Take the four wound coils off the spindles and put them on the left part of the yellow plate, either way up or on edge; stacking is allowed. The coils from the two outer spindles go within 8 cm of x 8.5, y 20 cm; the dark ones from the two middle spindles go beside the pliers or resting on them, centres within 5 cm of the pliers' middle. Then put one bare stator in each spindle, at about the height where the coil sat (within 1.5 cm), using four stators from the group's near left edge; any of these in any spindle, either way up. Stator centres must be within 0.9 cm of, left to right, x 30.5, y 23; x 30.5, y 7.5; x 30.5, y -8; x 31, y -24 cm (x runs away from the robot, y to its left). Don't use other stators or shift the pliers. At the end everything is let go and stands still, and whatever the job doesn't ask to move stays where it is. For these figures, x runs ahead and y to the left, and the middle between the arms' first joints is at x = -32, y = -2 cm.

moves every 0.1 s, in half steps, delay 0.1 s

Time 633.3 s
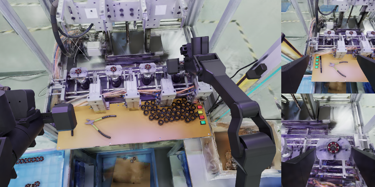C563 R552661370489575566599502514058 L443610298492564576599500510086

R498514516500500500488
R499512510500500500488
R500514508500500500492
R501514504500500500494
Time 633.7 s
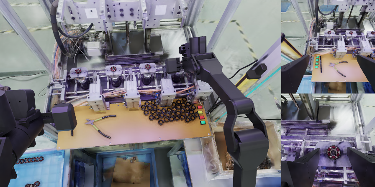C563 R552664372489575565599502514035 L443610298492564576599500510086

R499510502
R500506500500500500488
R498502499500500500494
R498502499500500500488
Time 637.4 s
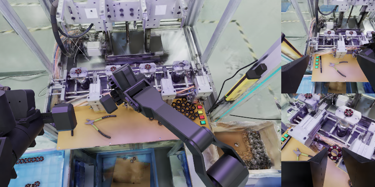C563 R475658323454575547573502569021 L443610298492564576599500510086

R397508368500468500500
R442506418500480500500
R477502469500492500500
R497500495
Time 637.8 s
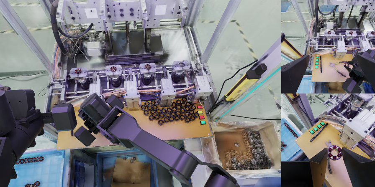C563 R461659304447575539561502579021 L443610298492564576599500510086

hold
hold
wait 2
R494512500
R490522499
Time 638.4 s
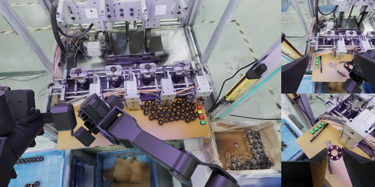C563 R461659304447575539561502579021 L443610298492564576599500510086

R486528498500498500500
R485526500
R487526501
R485526500
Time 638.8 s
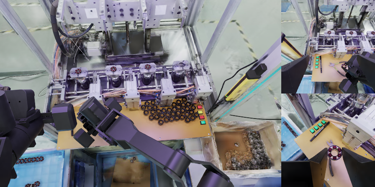C563 R458665304446575539560502580021 L443610298492564576599500510086

R484526498
R486528498500498500500
R485524500
R485526500
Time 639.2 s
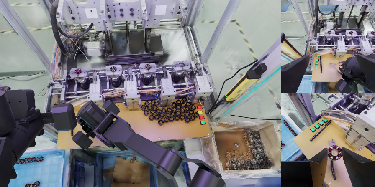C563 R456670304446575539560502580021 L443610298492564576599500510086

R485524500500498500500
R484526500
R485526500
R486526498
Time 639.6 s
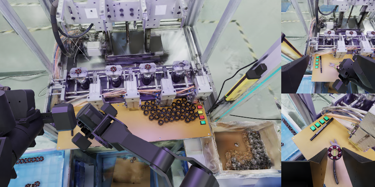C563 R454676304446575538559502581021 L443610298492564576599500510086

R488526499500498500500
R485524500
R485526500
R486528498500498500500
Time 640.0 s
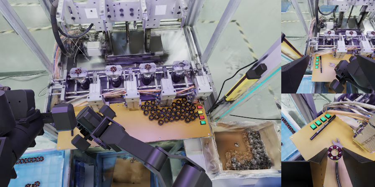C563 R451681304446575537558502581021 L443610298492564576599500510086

R488528499
R486526498
R485526500501498502500
R487526501
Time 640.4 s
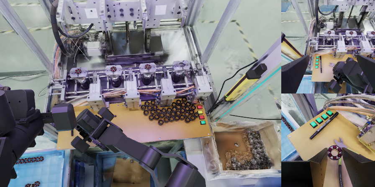C563 R449687303445575537557502582021 L443610298492564576599500510086

R490528499
R494530500
R494530498500498500500
R494530500
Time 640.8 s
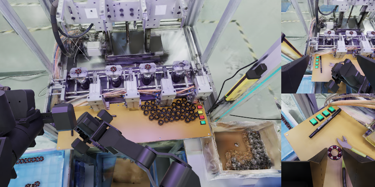C563 R448693303445575537557502582021 L443610298492564576599500510086

R493528502
R491526502500498500500
R494526498
R496524499
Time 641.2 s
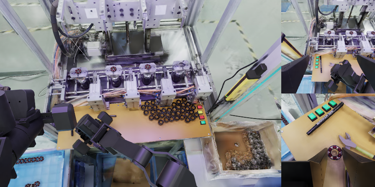C563 R447699303444575536556502583021 L443610298492564576599500510086

R500518500
R500512500
R500506500500500500515
R499504502500500500515
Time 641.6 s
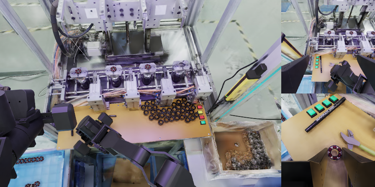C563 R447701303444575536556502583025 L443610298492564576599500510086

R498500501500500500510
hold
R500488500
R502478499
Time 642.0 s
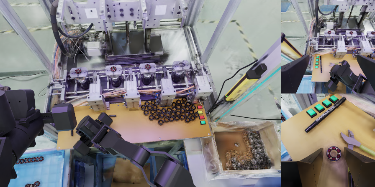C563 R447701303444575536556502583035 L443610298492564576599500510086

R500470500
R500468500
R502470499
R503470497
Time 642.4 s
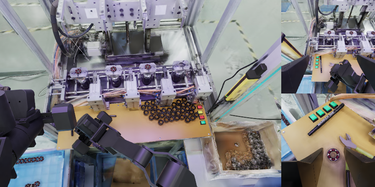C563 R447694303444575536556502583035 L443610298492564576599500510086

R505472495
R506472493
R506472493
R505474495
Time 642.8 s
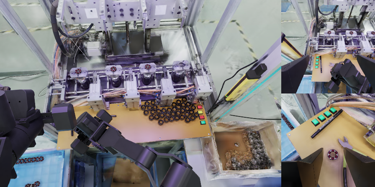C563 R448688302444575536556502583035 L443610298492564576599500510086

R508476494
R509474496
R508470494
R508472492
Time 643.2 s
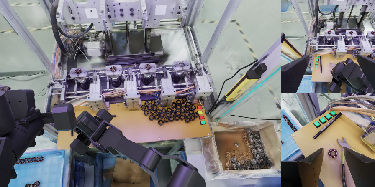C563 R449683301444575536556502583035 L443610298492564576599500510086

R508474494
R508476494
R508476494
R508474492
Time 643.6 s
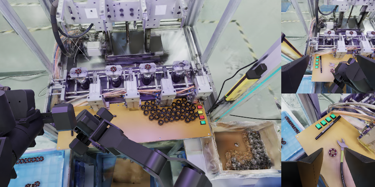C563 R450678300444575536555502583035 L443610298492564576599500510086

R508472494
R508472494
R510472494
R508474494
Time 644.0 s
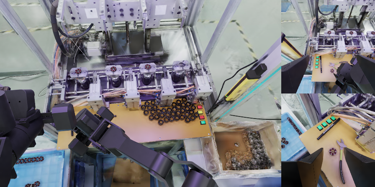C563 R452672298444575536555502583035 L443610298492564576599500510086

R507474496
R508474494
R508472494
R507470491
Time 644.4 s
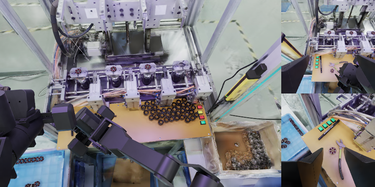C563 R453666297444575536555502583035 L443610298492564576599500510086

R507472491
R508476494
R505486497
R501494498
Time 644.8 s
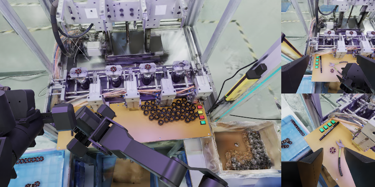C563 R454662296444575536555502583035 L443610298492564576599500510086

hold
hold
R507498519500502500500
R534494565500512500500
R573492628500528500500
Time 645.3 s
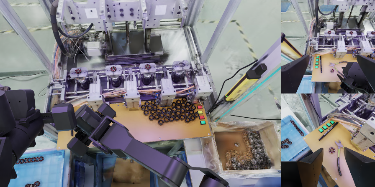C563 R459662304446575539560502580035 L443610298492564576599500510086

R616486675500540500500
R653488698500548500500
R682486696500550500500
R696486677500548500500
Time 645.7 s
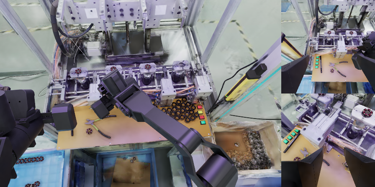C563 R484660338459575552580502560035 L443610298492564576599500510086

R691484648500544500500
R658490606500534500500
R600494559501522498500
R540498521501508498500
